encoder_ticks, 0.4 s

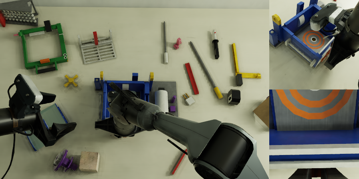R joints 54 118 -77 1 54 52, 235 2 30, 0 -1 -100, 0 -100 1, 12. L joints 3 66 -34 -60 56 85, 235 162 200, 39 -68 -62, -77 -61 18, 98. Camera 3 2 849, 42 -3 -91, 0 -100 4
2660,3393,1172,2055,2663,2634,12,2084,2795,1659,1363,2685,3021,98

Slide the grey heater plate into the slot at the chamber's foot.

2659,3393,1173,2050,2660,2636,26,2084,2795,1659,1363,2685,3021,100
